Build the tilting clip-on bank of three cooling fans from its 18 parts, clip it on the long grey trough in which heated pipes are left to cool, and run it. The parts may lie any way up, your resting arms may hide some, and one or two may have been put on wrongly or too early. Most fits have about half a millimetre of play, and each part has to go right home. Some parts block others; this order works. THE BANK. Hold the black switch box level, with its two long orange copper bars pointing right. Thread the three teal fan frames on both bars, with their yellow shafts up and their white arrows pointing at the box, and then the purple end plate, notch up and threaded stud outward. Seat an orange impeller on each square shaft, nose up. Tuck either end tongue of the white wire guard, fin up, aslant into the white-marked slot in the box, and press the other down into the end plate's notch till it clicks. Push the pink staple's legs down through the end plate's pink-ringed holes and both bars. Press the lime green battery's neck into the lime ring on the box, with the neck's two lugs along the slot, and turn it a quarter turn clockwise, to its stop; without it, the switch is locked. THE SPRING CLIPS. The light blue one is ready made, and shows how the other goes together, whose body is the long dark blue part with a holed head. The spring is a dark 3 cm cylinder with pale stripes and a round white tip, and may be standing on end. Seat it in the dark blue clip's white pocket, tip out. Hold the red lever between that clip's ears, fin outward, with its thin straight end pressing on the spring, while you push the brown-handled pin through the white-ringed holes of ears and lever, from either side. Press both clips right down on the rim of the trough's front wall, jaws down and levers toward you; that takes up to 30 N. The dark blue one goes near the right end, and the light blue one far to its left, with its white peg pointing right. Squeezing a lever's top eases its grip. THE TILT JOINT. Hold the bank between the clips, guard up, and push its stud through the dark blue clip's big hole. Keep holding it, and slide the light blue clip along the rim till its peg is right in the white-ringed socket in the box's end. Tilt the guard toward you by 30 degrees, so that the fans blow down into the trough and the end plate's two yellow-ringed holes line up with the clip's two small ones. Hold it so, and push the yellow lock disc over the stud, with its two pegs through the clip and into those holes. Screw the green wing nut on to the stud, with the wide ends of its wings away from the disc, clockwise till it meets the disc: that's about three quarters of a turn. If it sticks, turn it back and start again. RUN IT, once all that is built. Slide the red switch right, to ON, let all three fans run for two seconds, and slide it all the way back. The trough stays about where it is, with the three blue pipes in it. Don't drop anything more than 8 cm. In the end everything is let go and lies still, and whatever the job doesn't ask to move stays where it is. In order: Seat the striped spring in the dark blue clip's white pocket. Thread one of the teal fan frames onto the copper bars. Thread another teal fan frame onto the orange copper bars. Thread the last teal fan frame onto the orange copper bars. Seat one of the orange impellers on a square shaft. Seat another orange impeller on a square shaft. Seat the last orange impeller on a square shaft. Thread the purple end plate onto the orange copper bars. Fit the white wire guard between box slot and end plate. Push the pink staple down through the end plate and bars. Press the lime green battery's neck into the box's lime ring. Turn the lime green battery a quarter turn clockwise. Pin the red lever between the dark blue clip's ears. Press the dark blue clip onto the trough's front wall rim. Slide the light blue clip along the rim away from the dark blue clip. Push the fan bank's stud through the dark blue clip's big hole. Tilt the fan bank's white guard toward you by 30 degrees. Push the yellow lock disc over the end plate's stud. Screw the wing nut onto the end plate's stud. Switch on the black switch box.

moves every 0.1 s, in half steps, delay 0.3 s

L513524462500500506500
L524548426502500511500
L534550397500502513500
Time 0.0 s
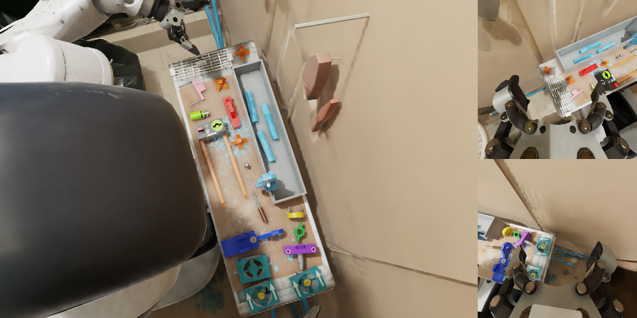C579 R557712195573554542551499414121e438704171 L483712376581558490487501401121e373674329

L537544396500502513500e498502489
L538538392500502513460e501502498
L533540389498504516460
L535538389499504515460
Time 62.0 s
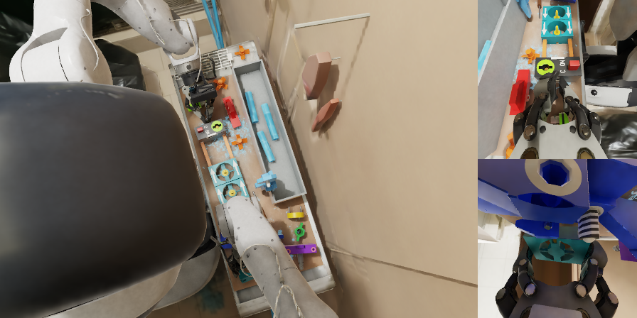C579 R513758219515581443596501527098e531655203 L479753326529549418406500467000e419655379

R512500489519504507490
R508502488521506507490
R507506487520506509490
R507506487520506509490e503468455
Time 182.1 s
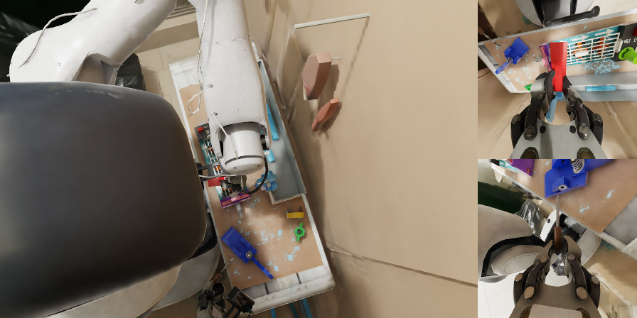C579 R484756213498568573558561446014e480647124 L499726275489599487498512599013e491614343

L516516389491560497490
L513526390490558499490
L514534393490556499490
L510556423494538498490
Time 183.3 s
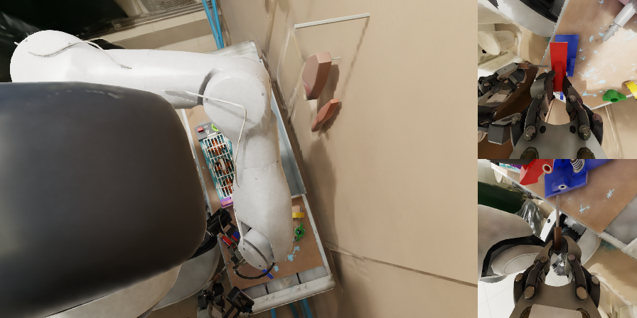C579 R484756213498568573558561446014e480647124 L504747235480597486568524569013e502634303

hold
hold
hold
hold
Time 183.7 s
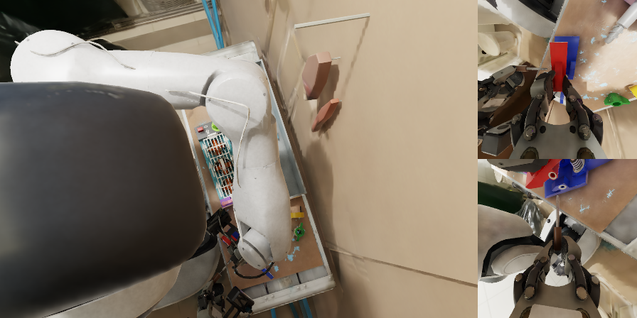C579 R484756213498568573558561446014e480647124 L503749235480597486568524569013e502638304

L501502503501498498490
L504504506
L502506507
L501508509e501522522
L502512505e499528521
L496512499
L500508500
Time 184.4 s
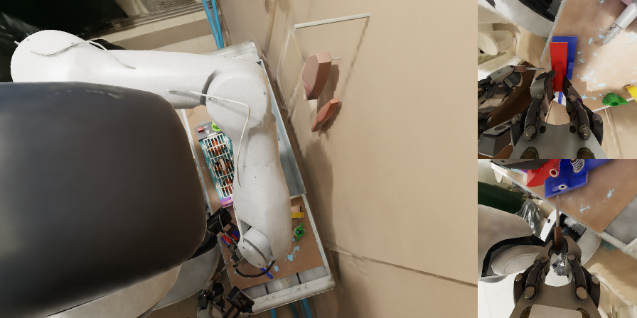C579 R484756213498568573558561446014e480647124 L505750236482597487569522569013e502639305

L505504504
L504504501507498492490
L500504500516498484490e498510482
L491502495519502481490e497512473
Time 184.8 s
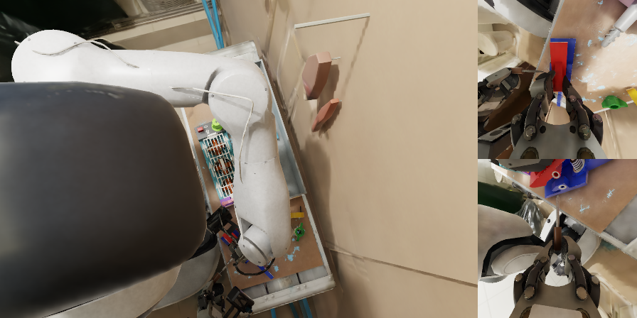C579 R484756213498568573558561446014e480647124 L504751236481597486568523570013e502642306

L487502489517500483490
L489504490510502491490
L493506495
L501506503e499514508
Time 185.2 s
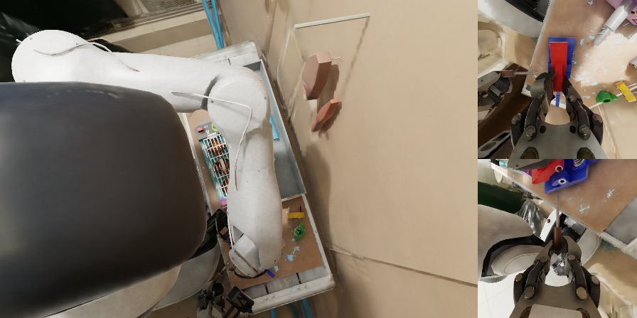C579 R484756213498568573558561446014e480647124 L505752237494600499568505573012e502643303

Le499514510
hold
hold
hold
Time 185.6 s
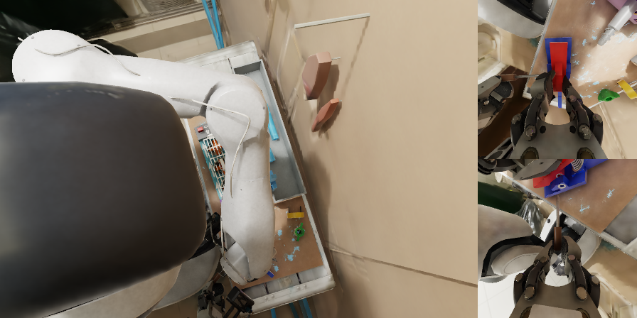C579 R484756213498568573558561446014e480647124 L504753236495600501570503572012e502644300

hold
R502506501500502494490 L499502502500498500490
R505512504500502489490 L497504501498496499490
R497510501
R499510502499500496490 L496504501
R502512501499502491490 L497504501e497518508
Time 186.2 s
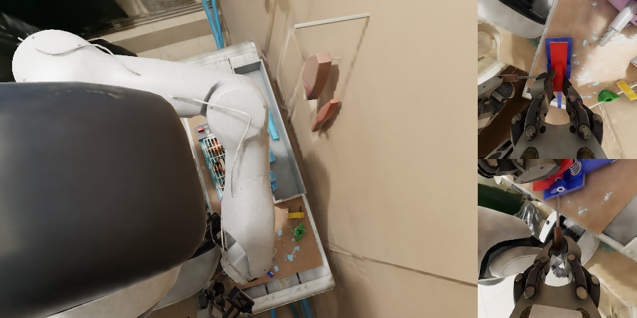C579 R485757214502568574560558445014e481647125 L504753236495600500568503573012e501646301

R499512502498500493490 L497506501502498501490e497518508
R499508504499500496490 L496506499
R504506506 L499506497
R505506504499500497490 L498506499
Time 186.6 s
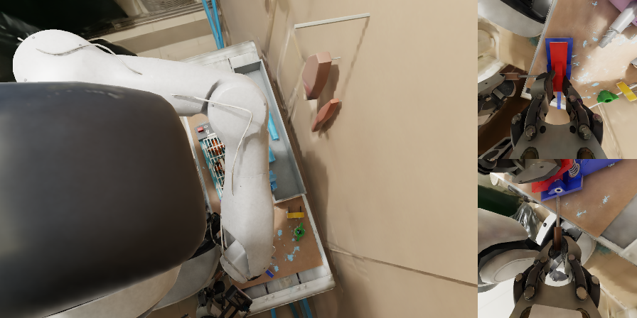C579 R485759214505568573562555444014e483649126 L504754237495600500568503574012e501647302

R506506502 L498504499
L498504499
hold
hold
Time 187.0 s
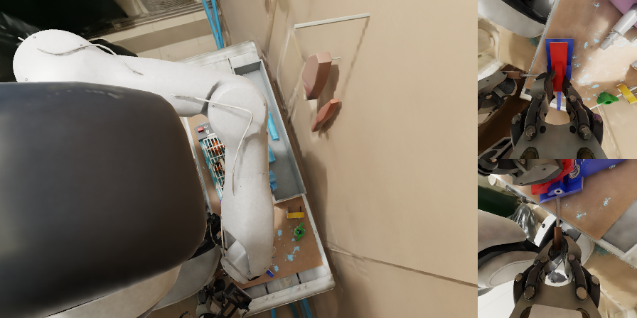C579 R486760216507568573563554444014e485650126 L504755236495600500567503574012e501649302

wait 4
R501498503 L497500501
R504498508501502498490 L497500503
R507498511
R504498512
R504498508
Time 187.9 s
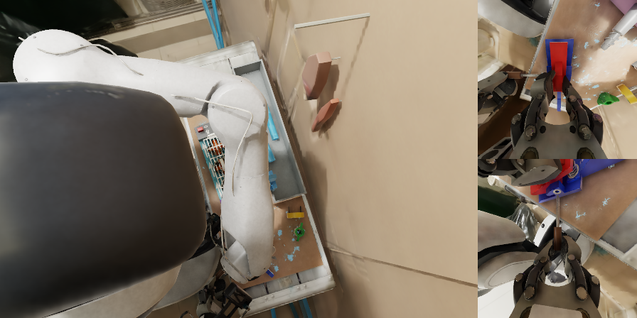C579 R486760216508568573563553443014e486650127 L504755236495600500567503574012e501649302

R506498508
R507498509
R506498508
R504498506
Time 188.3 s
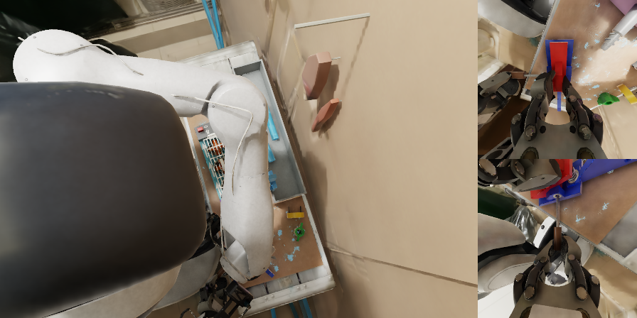C579 R487760217508568573562553443013e486651127 L504755236495600500567503574012e501649302

R503498503
R504498501
R504498501
hold
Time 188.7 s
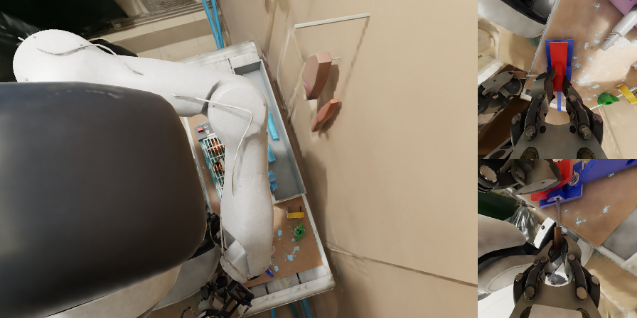C579 R487760218508568573562554443013e487651127 L504755236495600500567503574012e501649303

hold
hold
R505500504
R508500507
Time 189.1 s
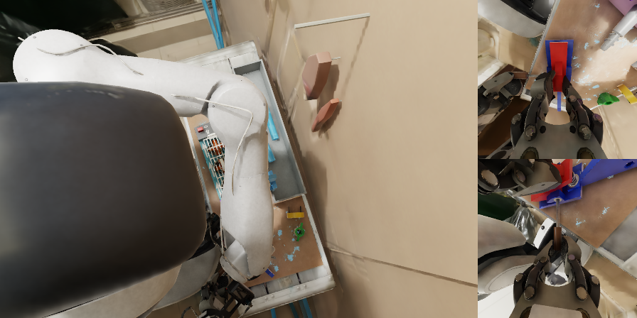C579 R488760218508568573563553443013e487651127 L504755236495600500567503574012e501649303

R511500510503500499490
R508500507
R506500506
R508500507
R508500507
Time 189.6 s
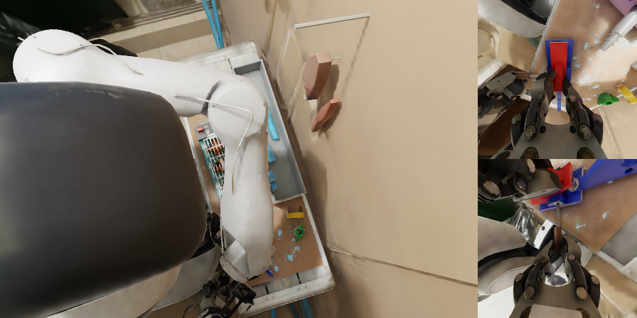C579 R489760219508567573563554444013e488652128 L504755236495600500567503574012e501649303

R505500504
hold
hold
hold
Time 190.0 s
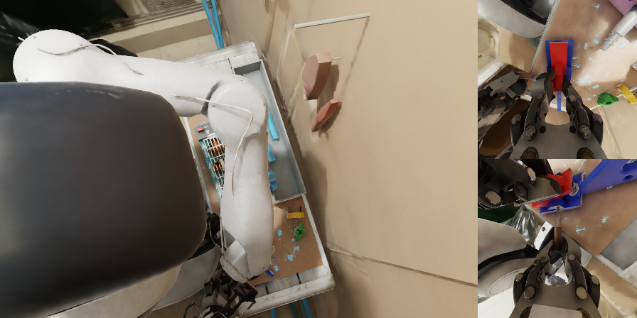C579 R490760220508567574563554444013e489652128 L504755236495600500567503574012e501649303

R509500510
R517500517
R514500514
R511500510
R511500512
R509500510
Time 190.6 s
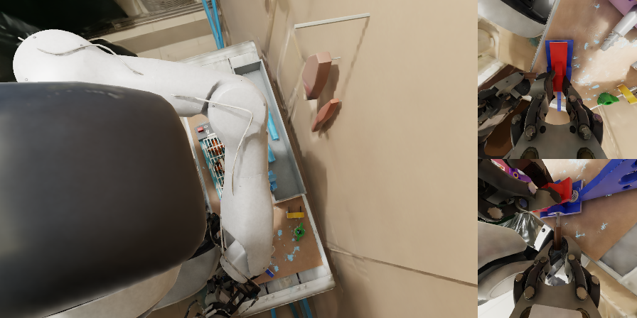C579 R492760223508567574563554444013e491653129 L504755236495600500567503574012e501649303

R508502507
R508502507
R508500507
R508500507
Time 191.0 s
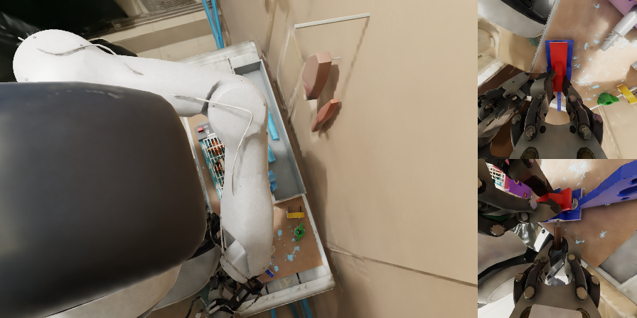C579 R494760224508567574563554444013e492654130 L504755236495600500567503574012e501649303

R508502507
R509502510
R508500507
R508500503 L499500497
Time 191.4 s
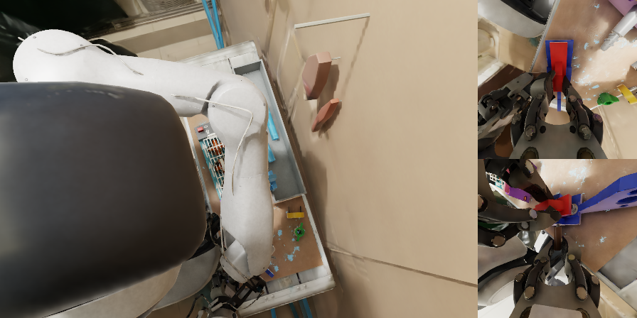C579 R495760226508567574563554444013e493655131 L504755237495600500567503574012e501649303

R508500501 L498500495
R508500503 L498500495
R508500503 L498500495
R508500501 L498500495
R508500501 L498500495
R508500501 L498500495
R508500501 L498500495
R508500501 L498500495
R508500501 L498500495
R508500501 L498500495
R508500501 L498500495
R504500501 L498500495
R502500501500500500490 L498500495
R504500501 L498500495
R505500504 L498500495
R507500505 L498500495
R508500507 L498500495
R508500507 L498500495
